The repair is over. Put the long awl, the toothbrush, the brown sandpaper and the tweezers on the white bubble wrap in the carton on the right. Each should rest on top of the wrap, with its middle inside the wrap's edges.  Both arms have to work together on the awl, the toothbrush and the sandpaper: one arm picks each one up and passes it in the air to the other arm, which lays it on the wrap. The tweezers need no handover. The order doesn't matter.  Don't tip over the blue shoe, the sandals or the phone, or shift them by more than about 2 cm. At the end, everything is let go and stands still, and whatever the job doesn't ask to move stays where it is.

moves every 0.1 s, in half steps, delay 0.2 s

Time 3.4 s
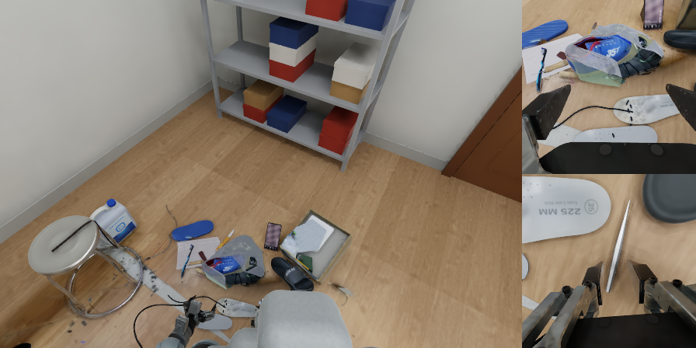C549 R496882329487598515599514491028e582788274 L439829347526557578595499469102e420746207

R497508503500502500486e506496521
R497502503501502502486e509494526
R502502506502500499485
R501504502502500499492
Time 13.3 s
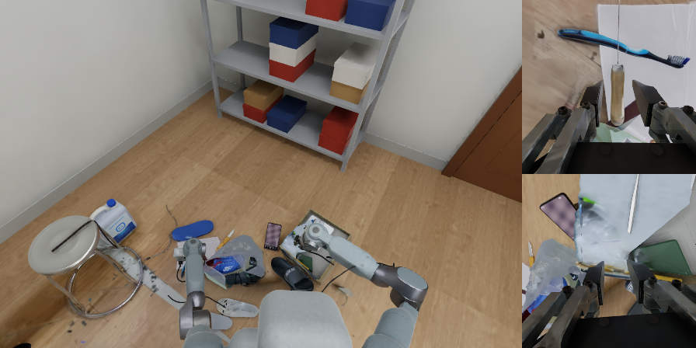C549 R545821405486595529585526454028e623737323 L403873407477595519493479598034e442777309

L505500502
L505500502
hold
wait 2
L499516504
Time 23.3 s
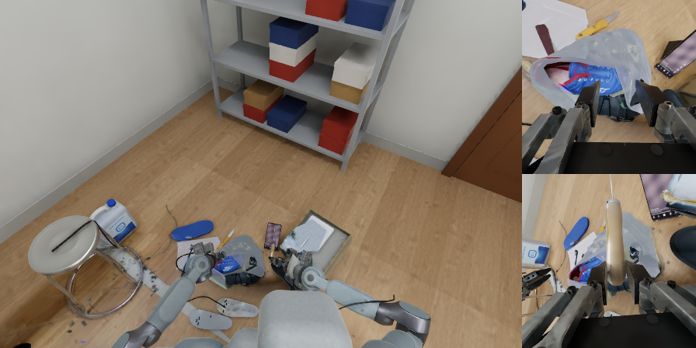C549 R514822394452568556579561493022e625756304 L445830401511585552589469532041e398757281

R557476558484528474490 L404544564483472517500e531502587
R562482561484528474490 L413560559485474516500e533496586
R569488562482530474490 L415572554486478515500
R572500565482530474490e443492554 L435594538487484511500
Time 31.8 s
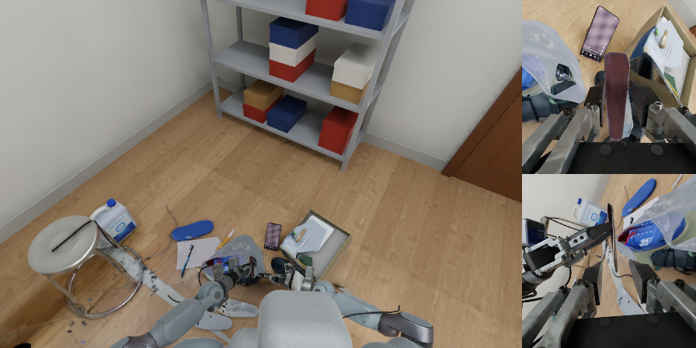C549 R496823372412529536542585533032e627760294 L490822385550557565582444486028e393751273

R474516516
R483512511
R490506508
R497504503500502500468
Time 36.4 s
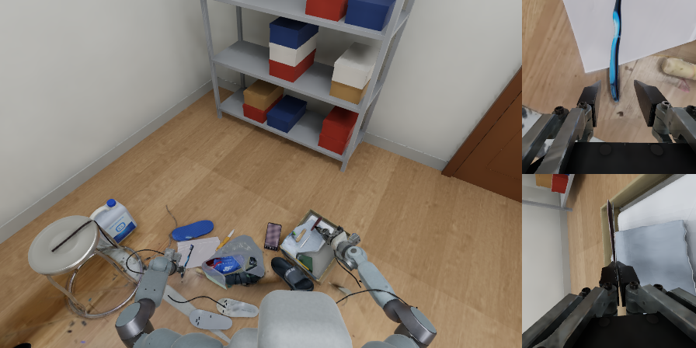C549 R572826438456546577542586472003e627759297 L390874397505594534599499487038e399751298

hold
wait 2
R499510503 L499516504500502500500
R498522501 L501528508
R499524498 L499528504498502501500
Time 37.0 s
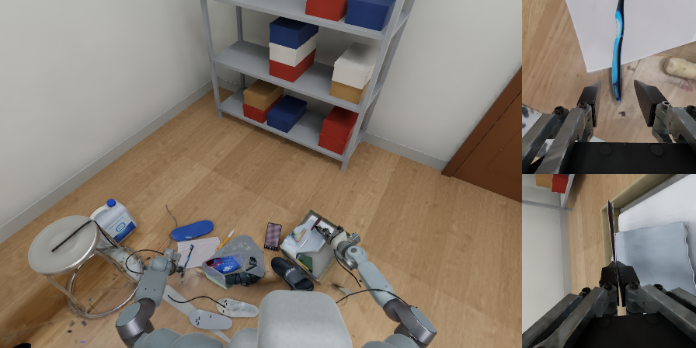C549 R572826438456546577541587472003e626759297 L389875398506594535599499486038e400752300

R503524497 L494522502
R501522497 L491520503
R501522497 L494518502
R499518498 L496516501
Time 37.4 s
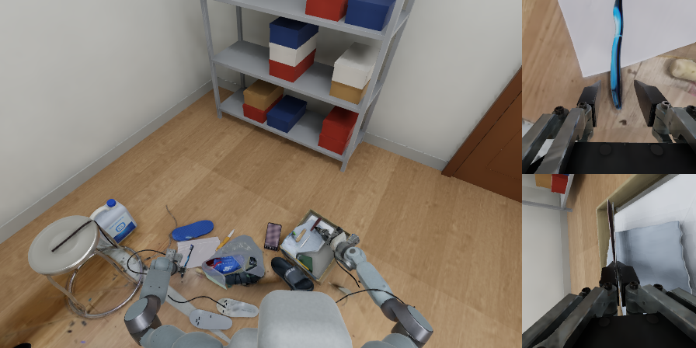C549 R572830438456546577541587472003e625760298 L390880399506594534599499485038e404754304

R501516497 L496512501
R499516496 L498514501
R499518498 L497514503
R501516497 L496510501
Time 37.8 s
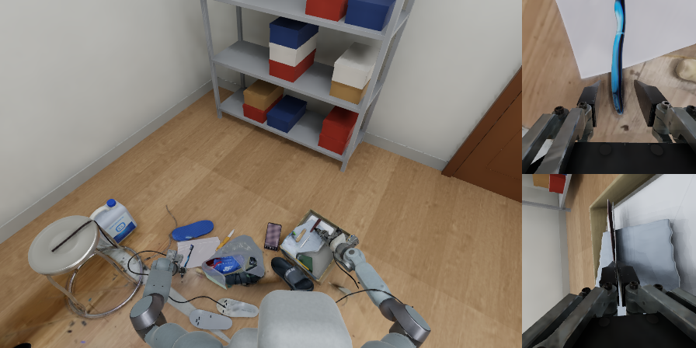C549 R572832438456546577541587472003e624761299 L390883400506594534599499485038e407756306

R501510497500500500514 L496504499501500502463
R501504497500500500509 L496500499501500502463
R499504498500500500506 L497500499500500500474
R499504498 L497500497500500500488
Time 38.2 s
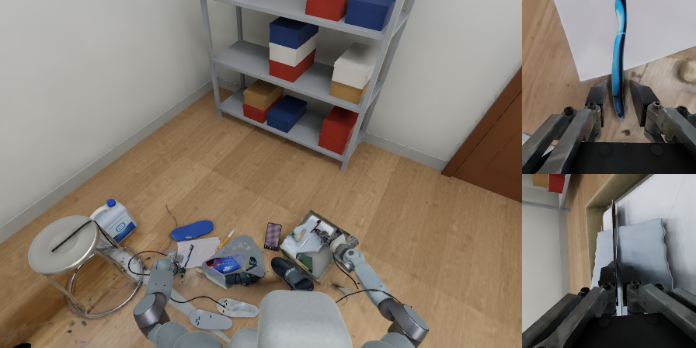C549 R572834438456545577541587472011e623761299 L390884400506594534599500485013e408757307

R499504496 L497500497500500500488
R499502498 L497500497500500500488
R499502498
hold
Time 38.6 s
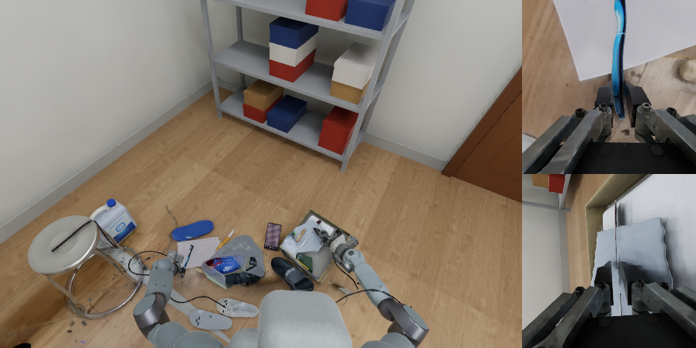C549 R572834438456546577541587472011e623761299 L390884400506594534599500485013e408756307

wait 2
R506500492 L500482500
R509500484 L500464500
R518500474 L506432504504498494490
R521496469 L518410504506498487490
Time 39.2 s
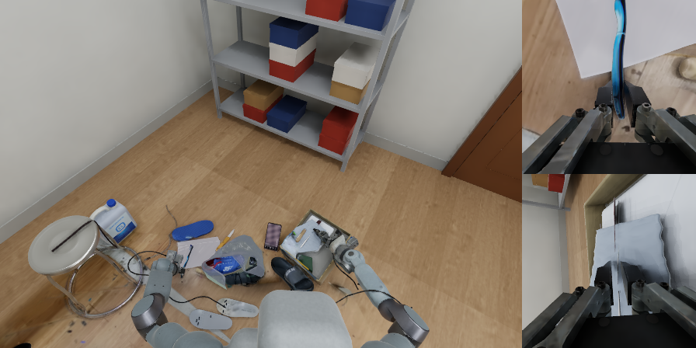C549 R572835436456546577541587472011e624761297 L388881399505594534599500485013e404754304

R517454475 L529392503510496480490
R510410481 L539384501514494474490
R472398476507492502500 L564398494514496474490
R438416463509482501500 L588412490512496474490
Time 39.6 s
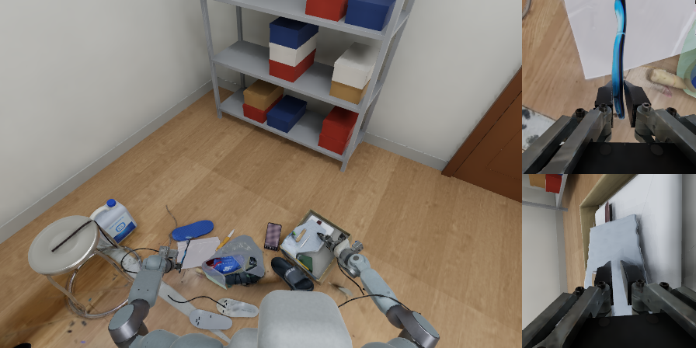C549 R577828431457547577542586471011e630758292 L392860399516590541599487490013e393746293

R410454445508476499508e511500471 L614434485511498477490
R407472442510476499508e501510474 L617448482508498482490e478466461
R402482440511476500510 L624458479507498483490e484474472
R401480442511474500506 L625464476507500485490
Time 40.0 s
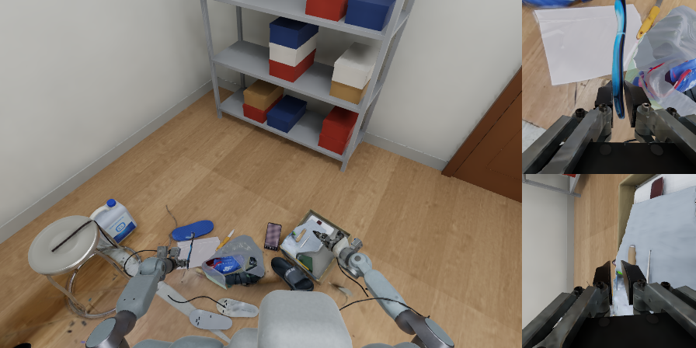C549 R562816421446542573546587483017e635755287 L410845398528583549596472493013e386738282

R402482440511474500508 L627468476507500485490
R404482439511474500506 L626466478505498485490
R404484439509474501508 L624466479507498485490
R403482441509476501506e485520495 L627464480507498483490
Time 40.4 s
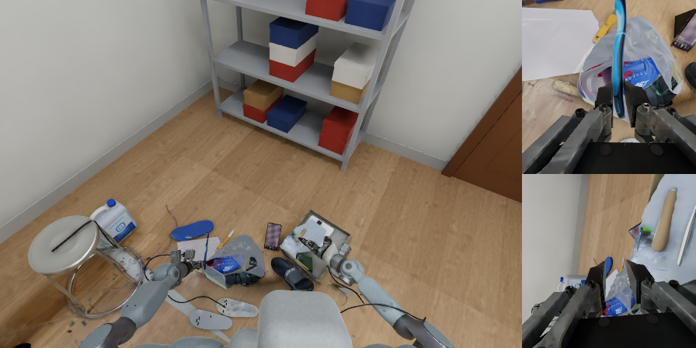C549 R543813409434537566548588499027e634757284 L434838394535577553593462494013e385736278

R402482440511476500509e482522496 L627468476505498483490
R403480441511474500506 L627462480507498485490
R404484445511474500508 L626464478507498483490
R399486449511474500505 L628464478507498483490
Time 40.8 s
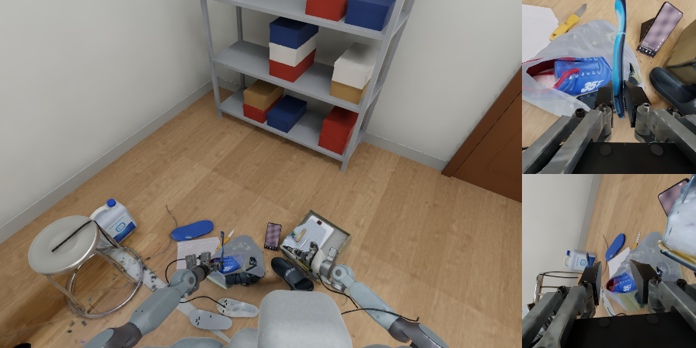C549 R524810397423533555547587514036e631760285 L457831390541570559588454495013e386740275

R398506471511472500505 L624464479507498485490e532560482
R398522494513472500500 L626464478507498483490e539566480
R433532513508482497500e445528547 L594472483505496485490
R462530520504488499500e458516536 L564480490504498492490
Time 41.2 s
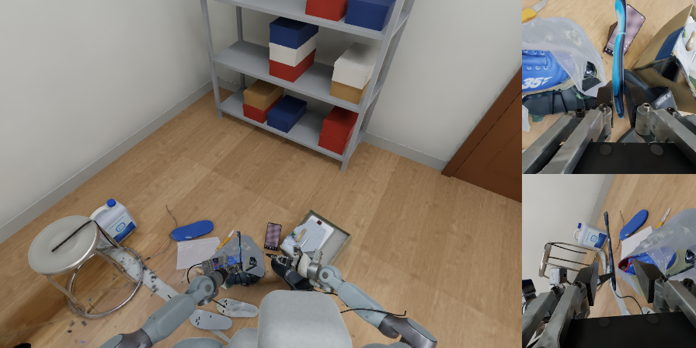C549 R502810390413528541543585531043e625764290 L482825386547562563583444494013e391748273

R489516517 L530492494
R500508513 L514494497
R501502504
hold
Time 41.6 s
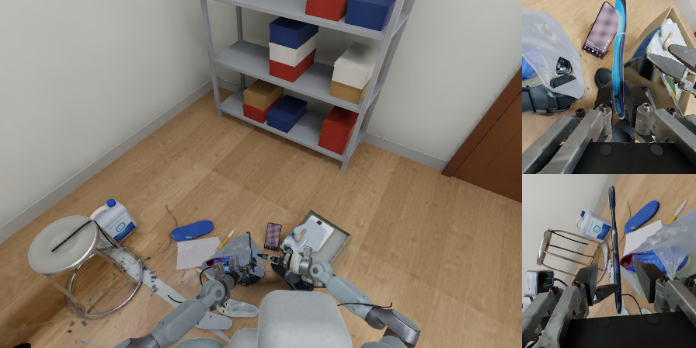C549 R497814392412528537541584535043e618766296 L490822385548560564581441494013e394754272

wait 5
R489504504
R478508510
R467512514
R464516519
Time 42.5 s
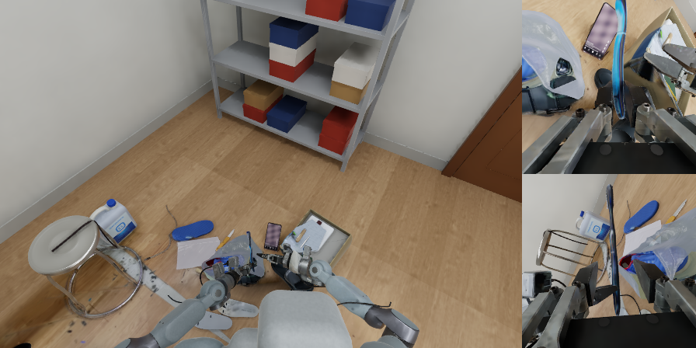C549 R495815393411528537541584535043e616767298 L490822385548560564581441494013e394754272

R466516518
R472514516
R483512512
R490508508
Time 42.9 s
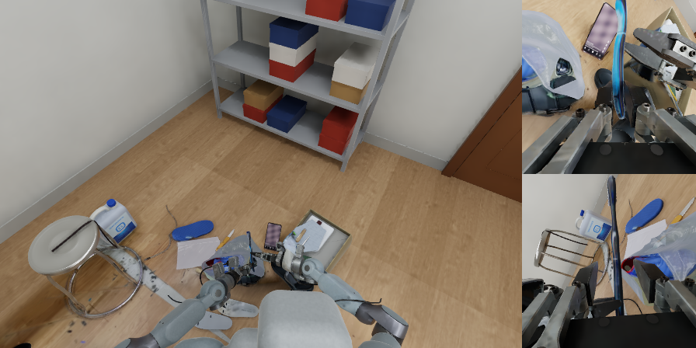C549 R487817396411528537541584535043e611769301 L490822385548560564581441494013e394754272

R498504505499502498460
R501502502499502498460
R501498502500500500469
R501498502500500500488
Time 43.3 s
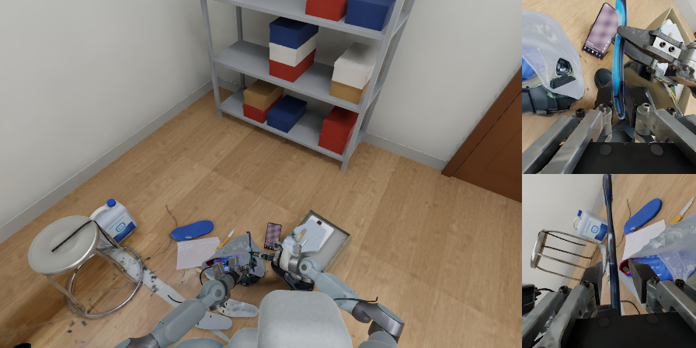C549 R486818396412529537542584535012e609770302 L490822385548560564581441494013e394754272

R503500501500500500491
R503500501500502500491
R503500501500502500491
hold
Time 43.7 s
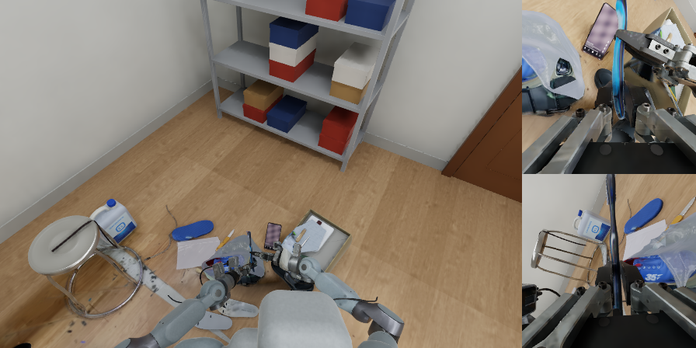C549 R486818397412529537542584535010e609770302 L490822385548560564581441494013e394754272

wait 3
L500500500500500500516
L500500500500500500516
L500500500500500500513
L500500500500500500505
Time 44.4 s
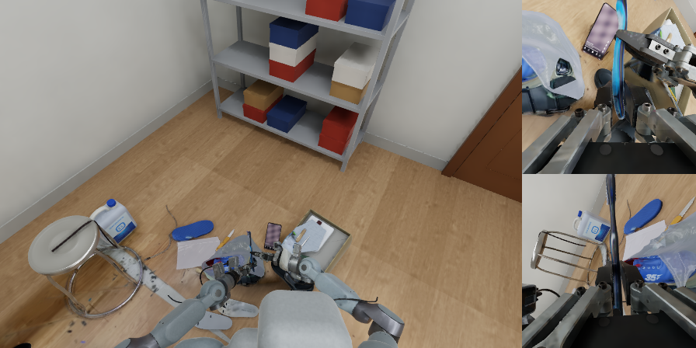C549 R486818397412529538542584534010e609770302 L490822385548560564581441494024e394754272

hold
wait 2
L492492490
L487484481
R524498508495508491491 L477474470
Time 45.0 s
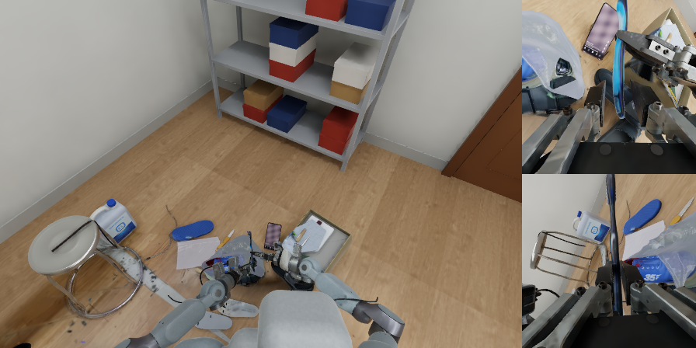C549 R486818397412529538542584534010e610770301 L489821385548560564581441494028e393752271

R548498517489516483491 L471468461501500502500
R576490524486522473491 L458474460500498513509
R590486525484526467491 L452484460499494522509
R596480530484528467491 L449492469501494527512
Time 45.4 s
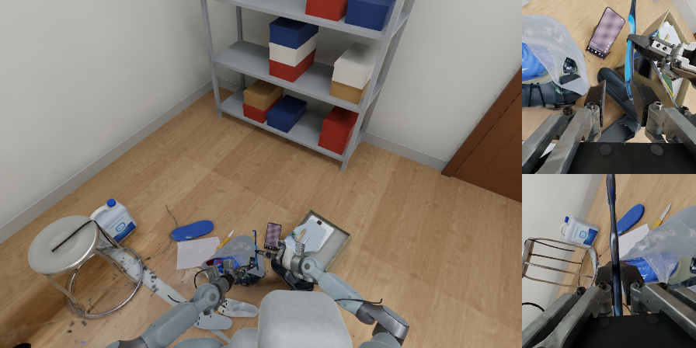C549 R496820400421543544556580522010e613768300 L482816378545561565583445495030e388743268

R595482528482530468491 L451498475502494529507
R596482531483530466491 L450502478501492532509
R595480534483530466491 L453506474500492530507e499498492
R596480536483530466491 L453504474500492530510
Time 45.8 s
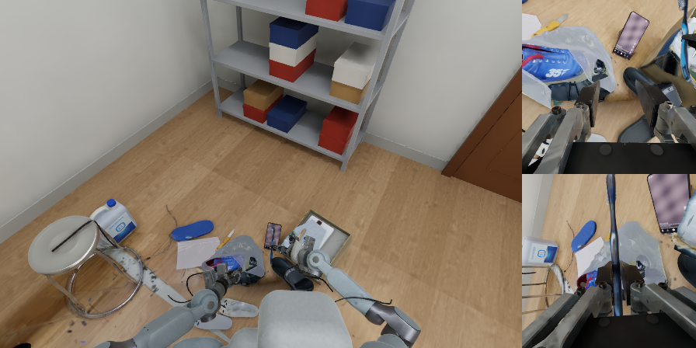C549 R518819406447567551577564496010e618765300 L470816374526569568594465500043e384736267

R596482538483530466491 L449506476500492530507
R596486538483530466491 L453504476500494530509
R603492539483532466491 L451508475499492532507
R608506540482532466491 L466506482499494522507
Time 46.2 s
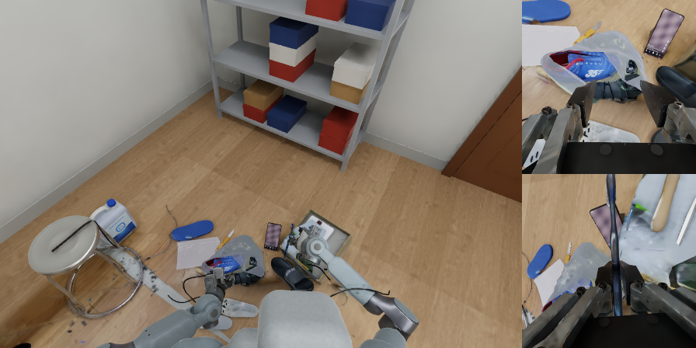C549 R539817413479584549587540470010e615761308 L458817370505572570599487506053e384736266

R612518539482530466491 L481502488500498513500
R613536536482528468491 L490500495501498508500
R613548536482528468491 L498504494e504508494
R588542526487520477491 L504502499
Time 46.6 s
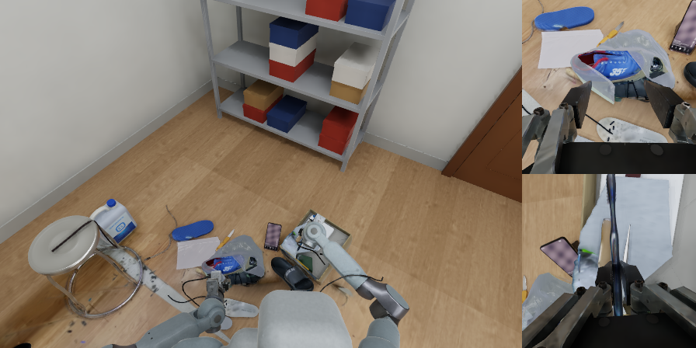C549 R561820420509591539584514448010e609758318 L452817367494571570600500509060e385738266

R559530517493512486491
R531514510495506491491
R508504506e500486513
Re506488506
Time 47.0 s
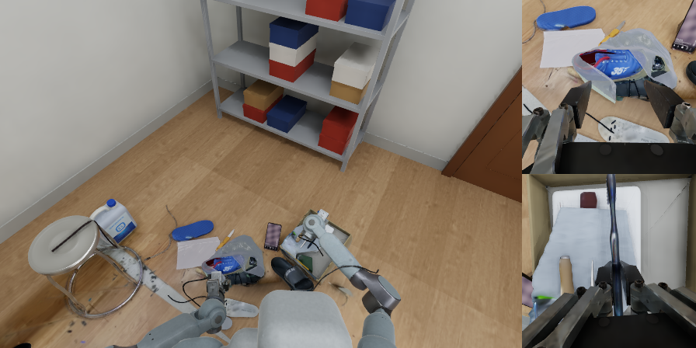C549 R574827424524592531579501438010e605755323 L452817367494571570600500509060e385739265

R505498502
R506500500
R504500501
R504500501
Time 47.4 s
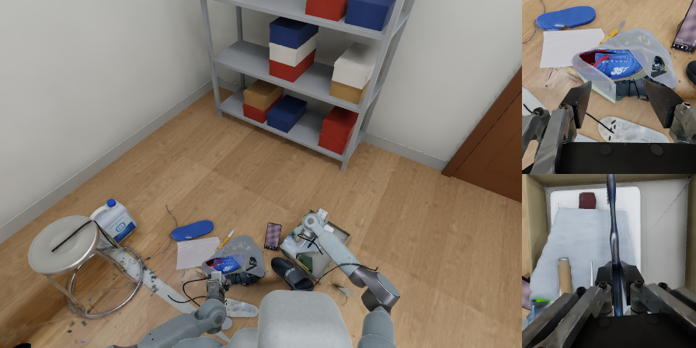C549 R574827424524592531579500439010e604754324 L452817367494572570600500509060e385739265

hold
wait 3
R500512500
R500524500
R499524498
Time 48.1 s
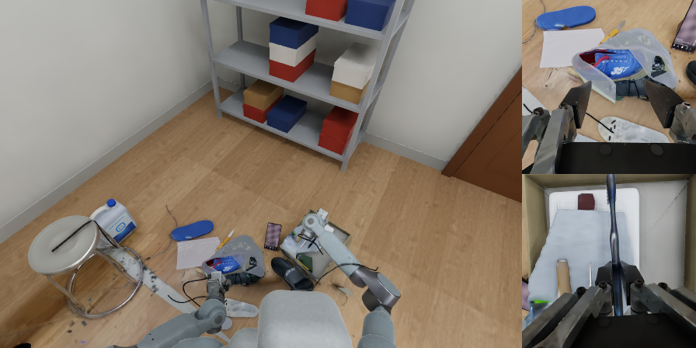C549 R574827425524592531579500439010e604754324 L452817367494572570600500509060e385739265

R496524495
R497520497
R496520495e505492502
R497520497e506490504
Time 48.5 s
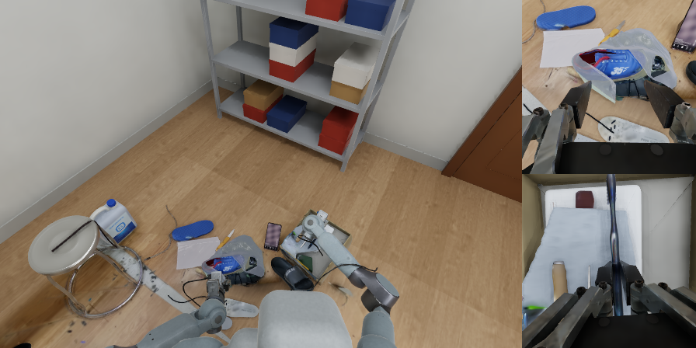C549 R575831425524592531579500439010e604754324 L452817367494572570600500509060e385739265

R502510499
R504510499
R499514498
R499514498
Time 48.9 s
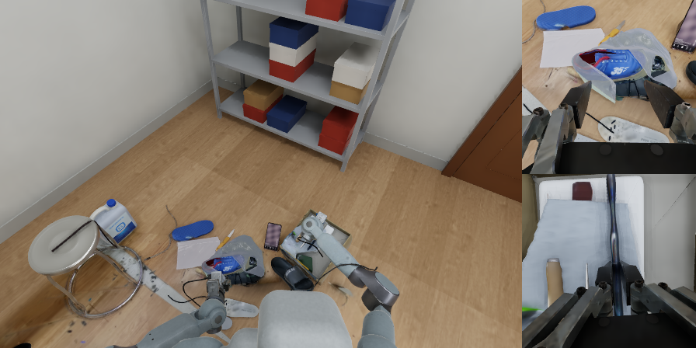C549 R574834424524592531579500439010e604753325 L452817367494572570600500509060e385739265

R497508497500500500517
R495504498500500500517e505494502
R495504498501500502514e505494502
R500500500500500500505
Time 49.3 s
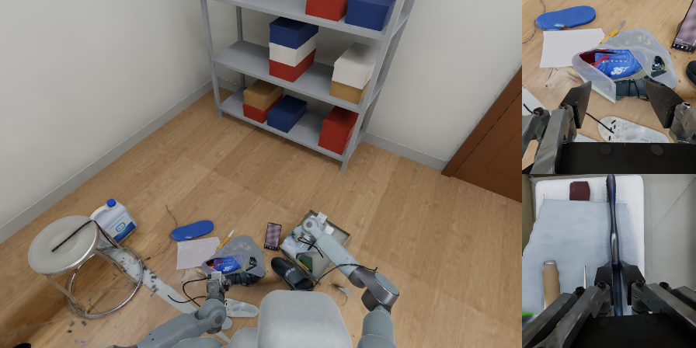C549 R574836424524592531579500438021e604753325 L452817367494572570600500509060e385739265

hold
hold
hold
hold
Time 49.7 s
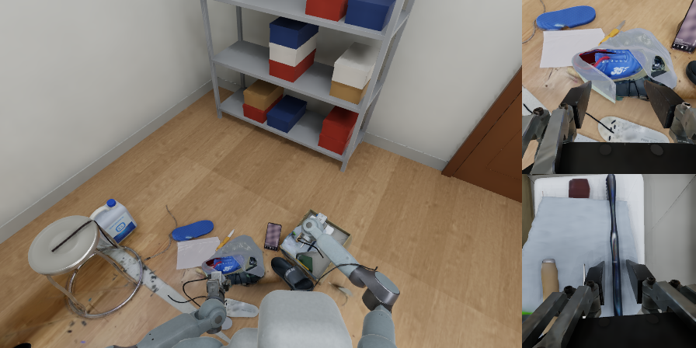C549 R574836424524592531579500438026e606752325 L452817367494572570600500509060e385739265

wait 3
R494474496
R492446490
R498420471506492500500
R505410449511486500500
R514430421515478499513
R515450405518472498513e614474410
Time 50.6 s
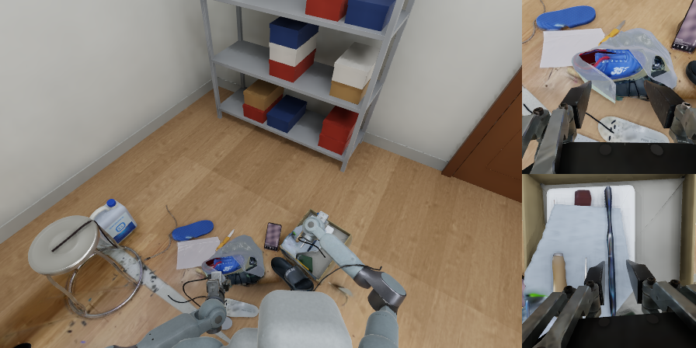C549 R576822418524591534581501441026e614750320 L452817367494572570600500509060e385739265

R521462393518470496517e615462399
R520460391518468496510
R512470415514476497509
R506482439508484499505
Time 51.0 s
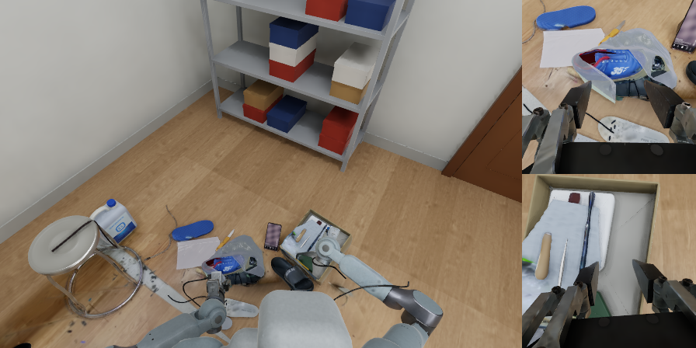C549 R582813399518584550591505458045e634744304 L452817367494572570600500509060e385739265

R496492470504490501500
R500498487
hold
hold
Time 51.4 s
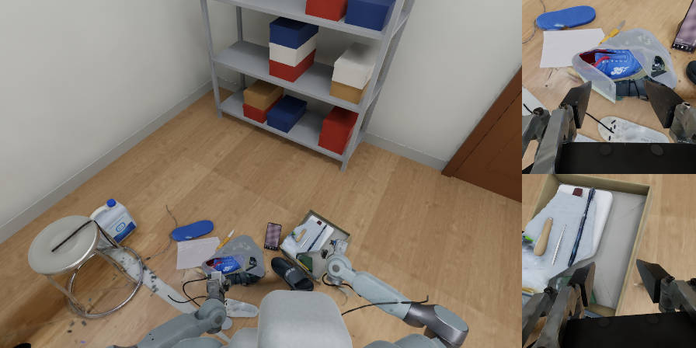C549 R582810392515582555594506465049e642740294 L452817367494572570600500509060e385739265

hold
hold
hold
hold
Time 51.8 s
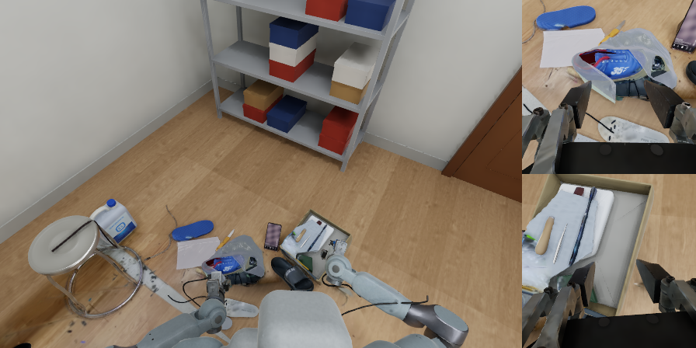C549 R582811392515582555594506466049e642740294 L452817367494572570600500509060e385739265

hold
hold
hold
hold
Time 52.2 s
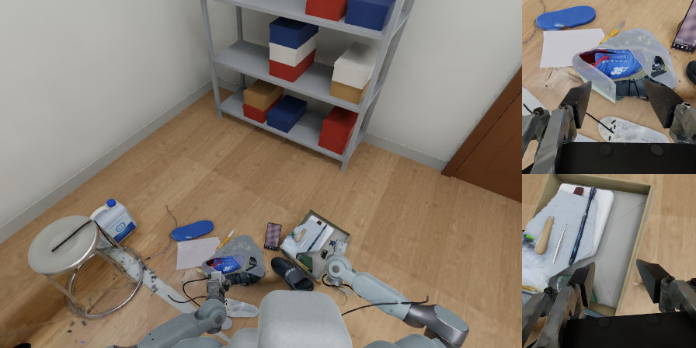C549 R582811392515582555594506466049e642740294 L452817367494572570600500509060e385739265

hold
hold
hold
hold
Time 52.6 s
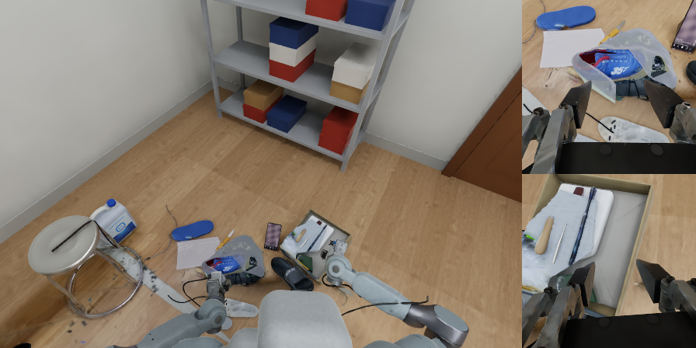C549 R582811392515582555594506466049e642740294 L452817367494572570600500509060e385739265

done
